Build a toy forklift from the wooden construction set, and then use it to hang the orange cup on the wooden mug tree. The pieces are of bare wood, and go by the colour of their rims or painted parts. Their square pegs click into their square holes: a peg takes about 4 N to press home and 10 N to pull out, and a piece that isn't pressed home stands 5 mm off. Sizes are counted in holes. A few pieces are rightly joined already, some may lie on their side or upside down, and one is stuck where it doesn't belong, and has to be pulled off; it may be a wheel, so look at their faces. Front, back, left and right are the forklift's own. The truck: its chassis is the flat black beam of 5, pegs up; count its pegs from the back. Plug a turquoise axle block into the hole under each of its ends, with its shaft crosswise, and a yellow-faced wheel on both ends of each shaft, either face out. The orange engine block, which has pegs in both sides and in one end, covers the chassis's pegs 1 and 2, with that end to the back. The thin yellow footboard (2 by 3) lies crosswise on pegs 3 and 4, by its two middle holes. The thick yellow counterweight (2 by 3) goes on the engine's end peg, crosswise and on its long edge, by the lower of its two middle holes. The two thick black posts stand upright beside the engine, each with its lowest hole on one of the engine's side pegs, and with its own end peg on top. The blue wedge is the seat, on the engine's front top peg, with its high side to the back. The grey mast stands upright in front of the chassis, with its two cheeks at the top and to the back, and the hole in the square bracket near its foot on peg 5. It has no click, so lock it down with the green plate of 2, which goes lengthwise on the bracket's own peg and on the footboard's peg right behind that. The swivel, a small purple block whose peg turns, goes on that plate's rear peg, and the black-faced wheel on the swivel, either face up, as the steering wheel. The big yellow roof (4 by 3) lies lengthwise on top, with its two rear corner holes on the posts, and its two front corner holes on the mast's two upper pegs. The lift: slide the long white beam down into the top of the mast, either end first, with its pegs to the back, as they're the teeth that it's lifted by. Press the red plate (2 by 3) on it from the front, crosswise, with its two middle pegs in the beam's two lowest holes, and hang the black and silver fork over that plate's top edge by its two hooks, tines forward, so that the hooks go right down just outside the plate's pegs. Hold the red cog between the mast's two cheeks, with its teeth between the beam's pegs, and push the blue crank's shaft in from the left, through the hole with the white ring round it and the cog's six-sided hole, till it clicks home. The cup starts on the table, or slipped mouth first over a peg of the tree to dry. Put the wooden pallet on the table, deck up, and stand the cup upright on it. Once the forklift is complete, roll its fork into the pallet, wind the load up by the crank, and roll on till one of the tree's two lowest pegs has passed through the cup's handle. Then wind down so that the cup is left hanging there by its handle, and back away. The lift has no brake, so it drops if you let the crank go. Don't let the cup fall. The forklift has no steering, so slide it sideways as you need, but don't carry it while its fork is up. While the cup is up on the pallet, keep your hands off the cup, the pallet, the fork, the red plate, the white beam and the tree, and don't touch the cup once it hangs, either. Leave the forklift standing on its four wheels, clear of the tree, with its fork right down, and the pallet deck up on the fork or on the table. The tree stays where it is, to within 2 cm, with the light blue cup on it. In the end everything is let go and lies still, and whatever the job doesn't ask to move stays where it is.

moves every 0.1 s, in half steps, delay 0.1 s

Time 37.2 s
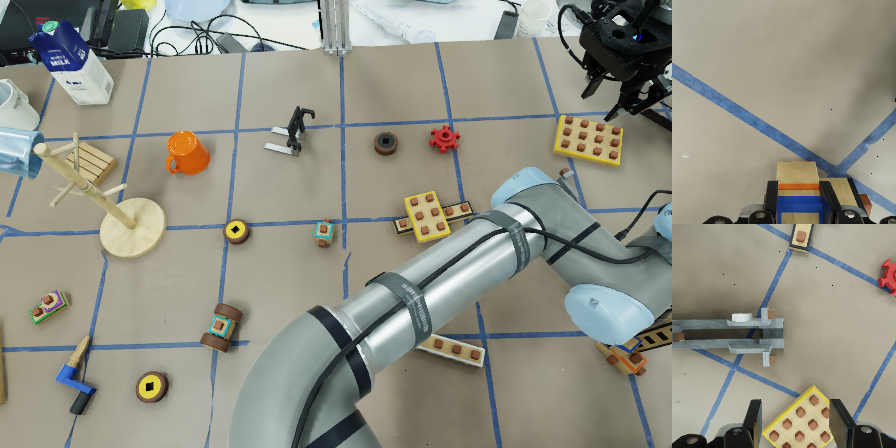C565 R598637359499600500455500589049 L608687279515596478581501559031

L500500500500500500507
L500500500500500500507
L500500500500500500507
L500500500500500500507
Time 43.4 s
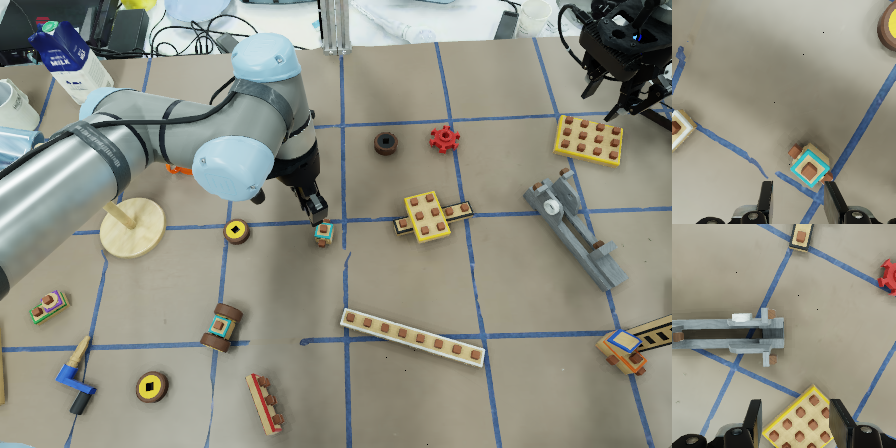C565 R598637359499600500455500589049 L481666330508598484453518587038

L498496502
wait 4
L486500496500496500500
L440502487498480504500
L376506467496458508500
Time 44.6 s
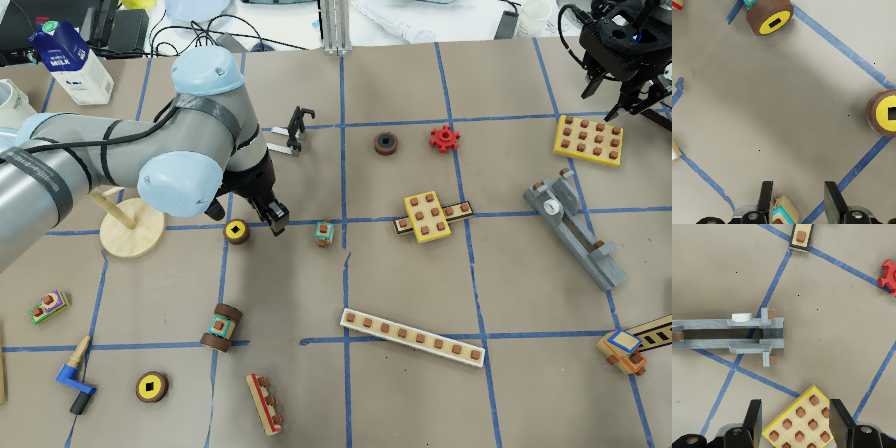C565 R598637359499600500455500589049 L460666324507598484432517572038

L266542328486394520500
L314538354488414518500
L316550318486400520500
L332562292484394520500
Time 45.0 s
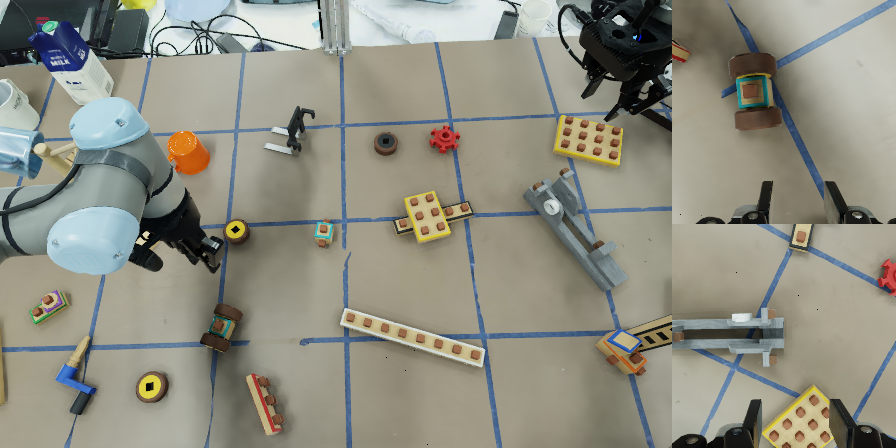C565 R598637359499600500455500589049 L433670307506598481409513539038

L374552329488414516500
L390562313486410518500
L414566317486414516500
L432566325486420516500
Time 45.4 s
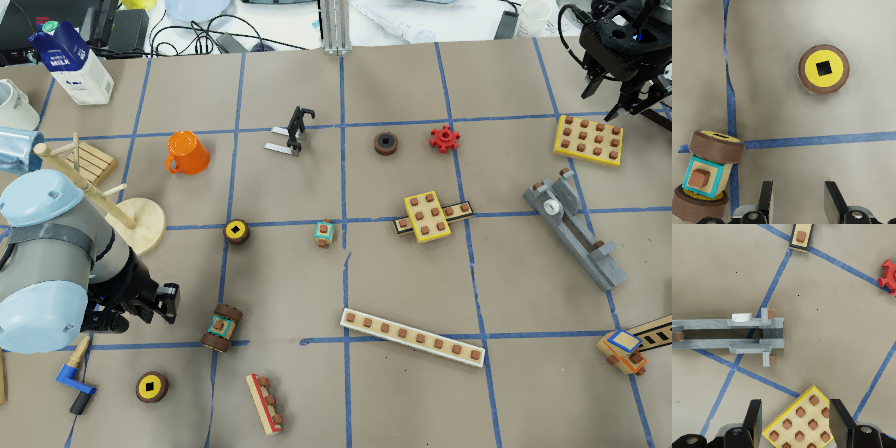C565 R598637359499600500455500589049 L416676285507597478400507500038

L453558356488434512500
L473542400492454508500
L487526440496472504500
L494514468498486502500
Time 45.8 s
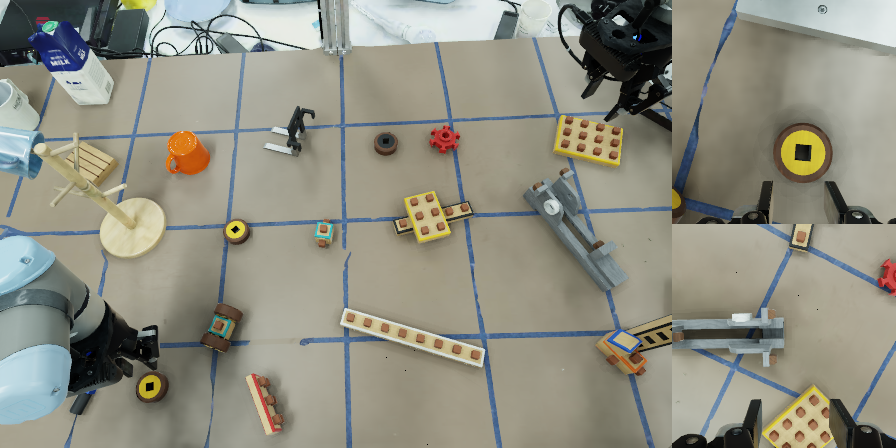C565 R598637359499600500455500589049 L409683268508597476404501472038

L498508484498494502500
L500504492
L500502496
hold
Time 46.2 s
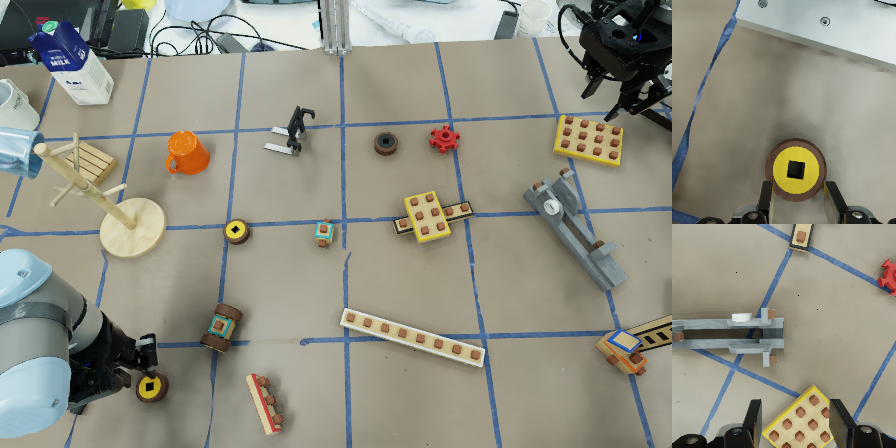C565 R598637359499600500455500589049 L408684265508597475405500468038

hold
hold
hold
L502508498500500500532
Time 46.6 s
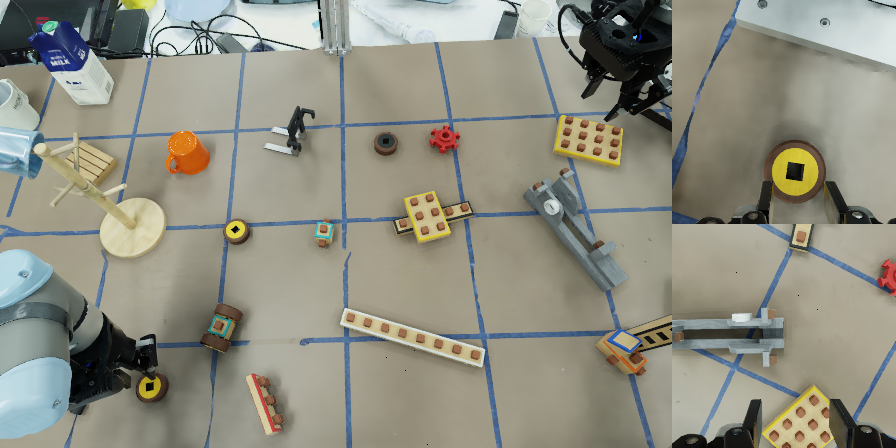C565 R598637359499600500455500589049 L408684265508597475405499468038

L502516494500500500532
L502522492500500500532
L504526492500500500532
L504526490502500500524
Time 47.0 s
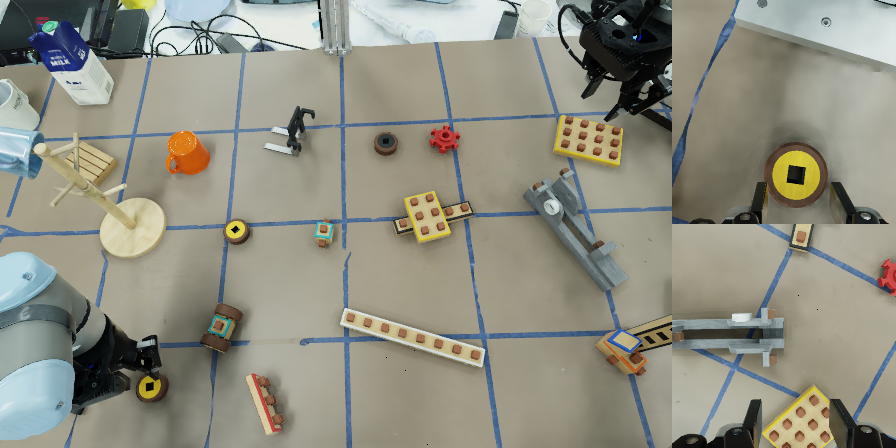C565 R598637359499600500455500589049 L409686264508597475405499468054

L502524492502500500508
L502522492
L502520494
L502518496
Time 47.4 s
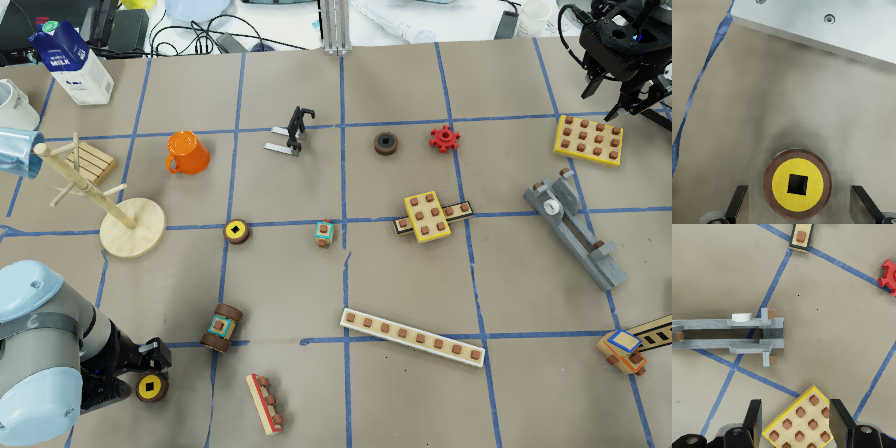C565 R598637359499600500455500589049 L409689263508597476405499468070

L502518496
L500516496
L500514496
L500512498
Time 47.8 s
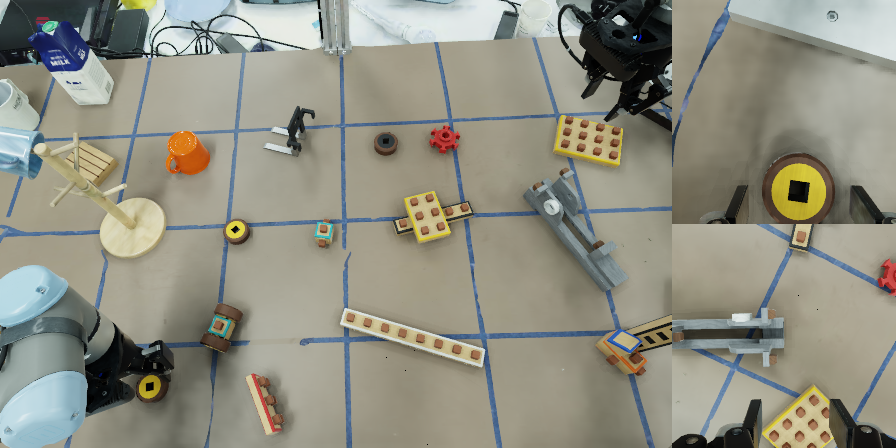C565 R598637359499600500455500589049 L409691262508597476405500468070

L500512498
L500510498
L500510498
L500508498
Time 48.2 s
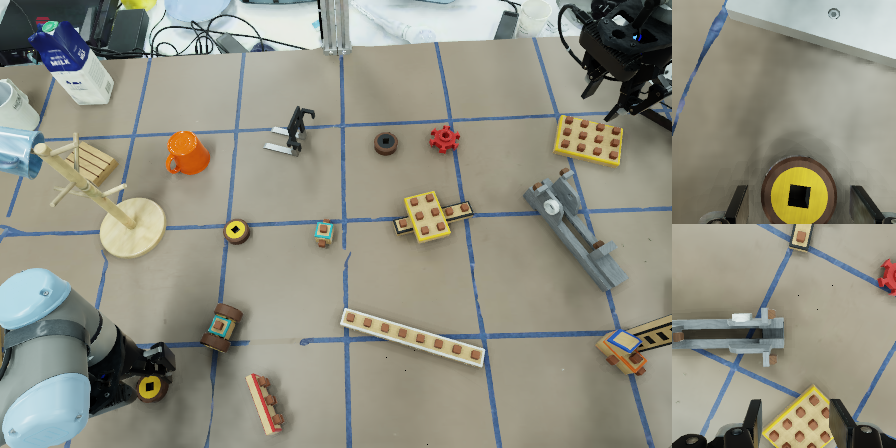C565 R598637359499600500455500589049 L409692262508597476405500468070

L500508498
L500508500
L500508500
L500508500
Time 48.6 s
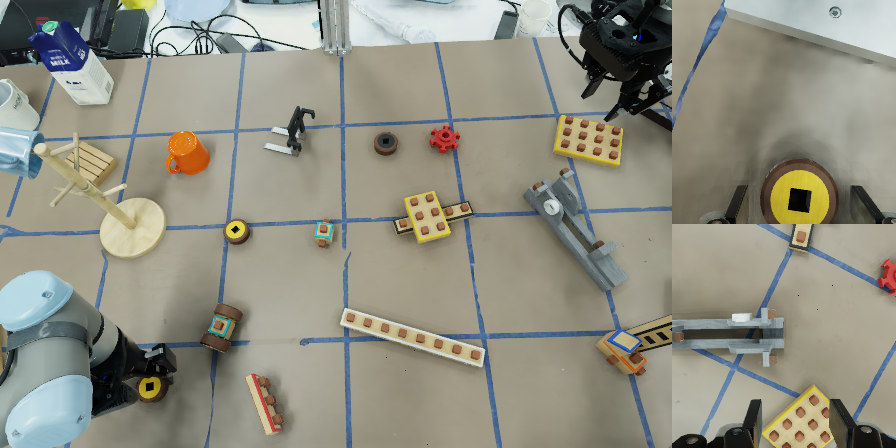C565 R598637359499600500455500589049 L409693262508597476405500468070

L500508498
L500508498
L500508498
L500508498
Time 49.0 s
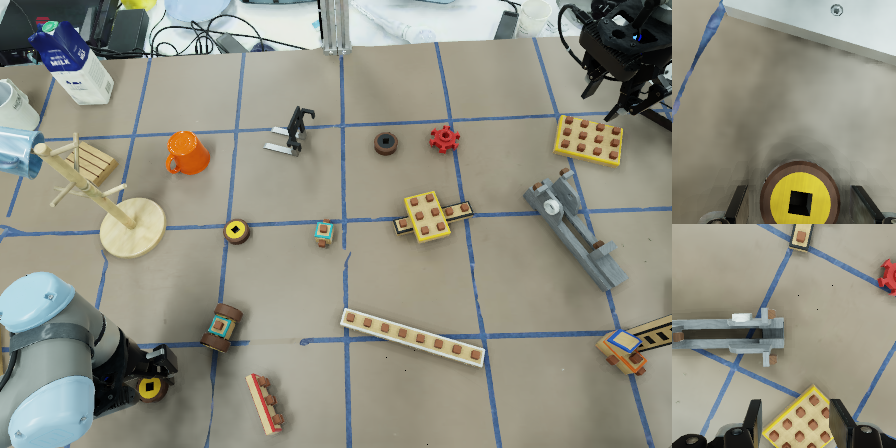C565 R598637359499600500455500589049 L410694262508597476405500468070

L500506500
hold
hold
hold
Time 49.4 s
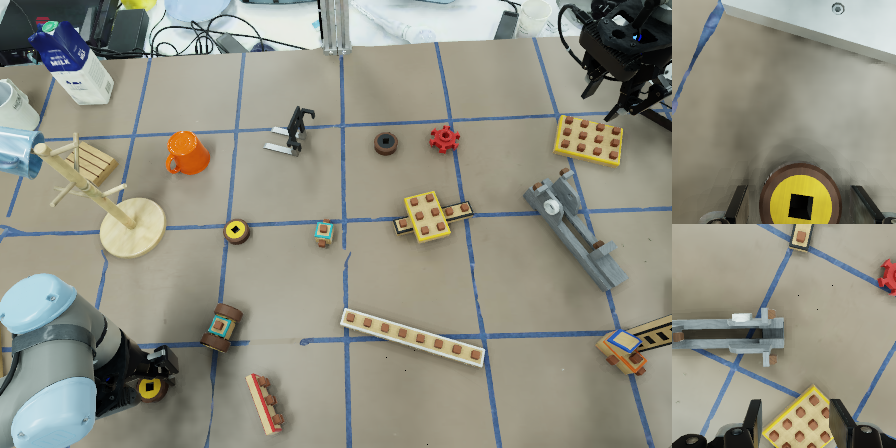C565 R598637359499600500455500589049 L410695261508597476405500468070

hold
hold
L500500500500500498460
L498500500500500498460
L500500500500500500460
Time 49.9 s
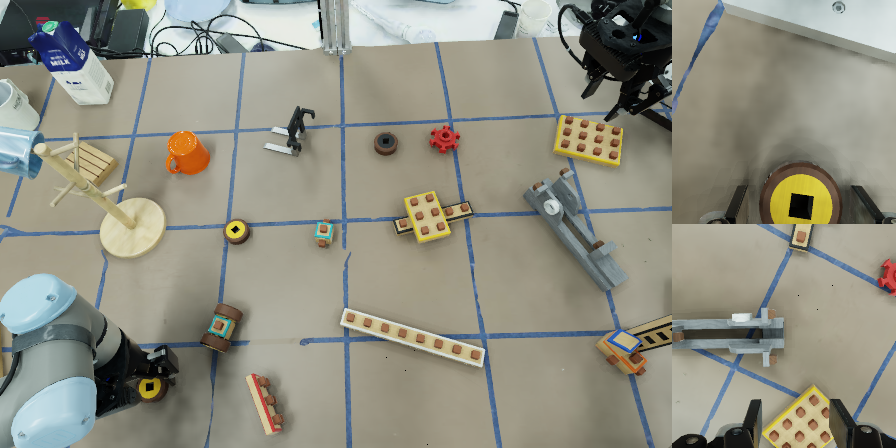C565 R598637359499600500455500589049 L410695262508597476405500468070

hold
L500500500498500500460
L500500500498500500460
L500500500500500500460
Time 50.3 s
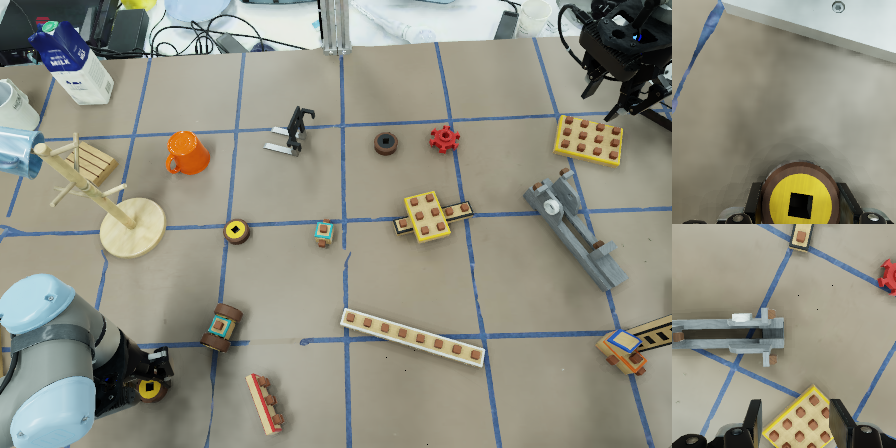C565 R598637359499600500455500589049 L409695262508597476405500468052

L500498500500500500460
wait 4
L500466500
L500430500
L500432500
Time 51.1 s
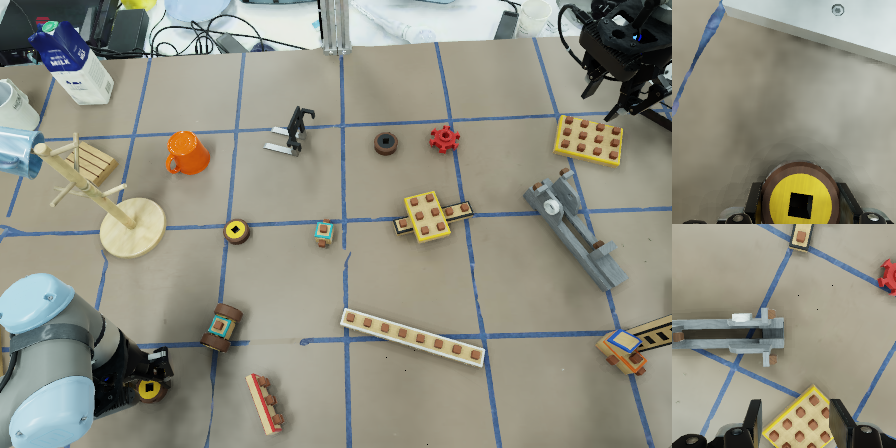C565 R598637359499600500455500589049 L410694261509597476405500468052

L500444502
L500466500
L500482502
L498492502
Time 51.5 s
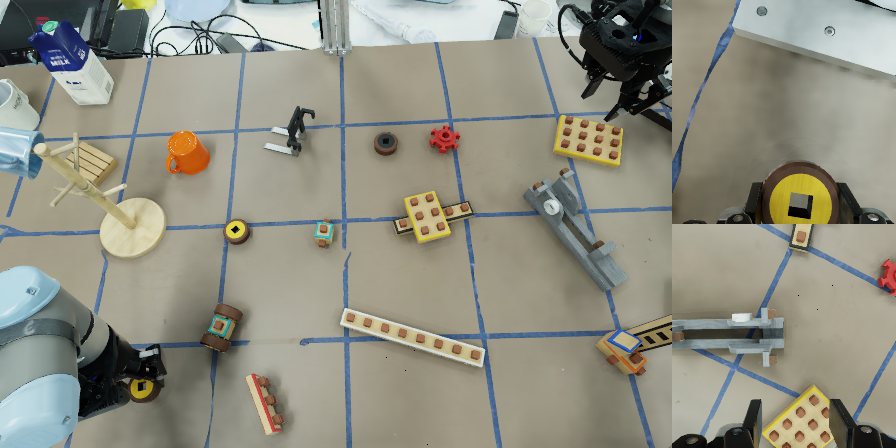C565 R598637359499600500455500589049 L410687261509597476405500468052

L498496502
hold
hold
hold
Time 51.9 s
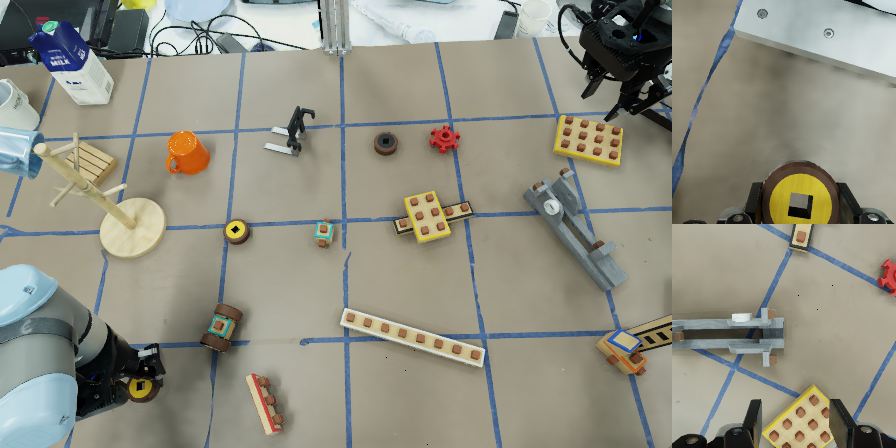C565 R598637359499600500455500589049 L410686261508597476405500468052

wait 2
R484506504500496500500
R434526513500484500500
R360556521500466500500
R272594522500448500500
R296584518500454500500
R234610503500440500500
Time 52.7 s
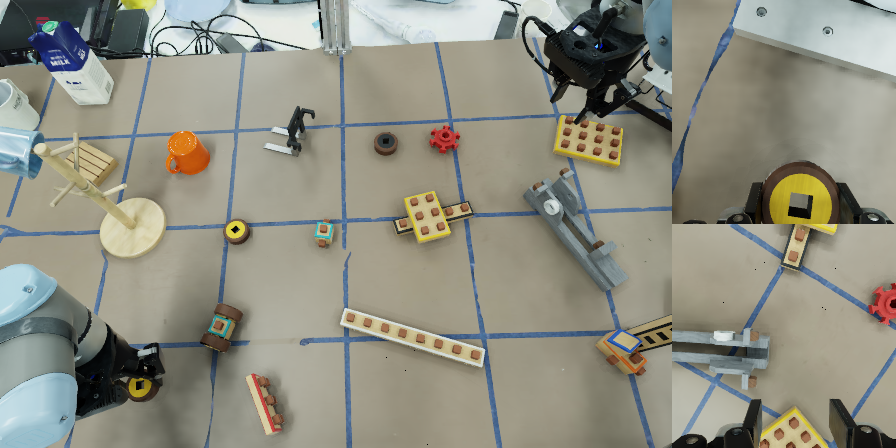C565 R584642361499600500445499584049 L409687262508597476405500468052

R296584496500454500500
R232608475498440500500
R292584474498454500500
R229610445498440500500
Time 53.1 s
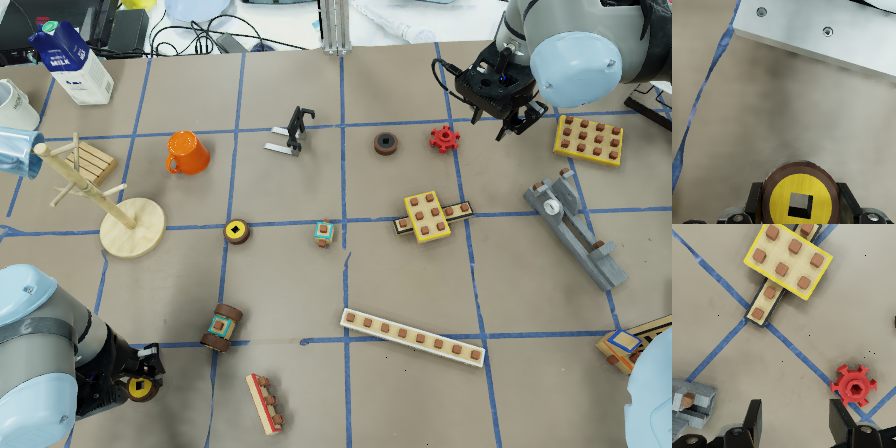C565 R555653361499600500428499569049 L409687261508597476405500468052

R291586450500454500500
R239608417500442500500
R301584430500454500500
R263600398500446498500
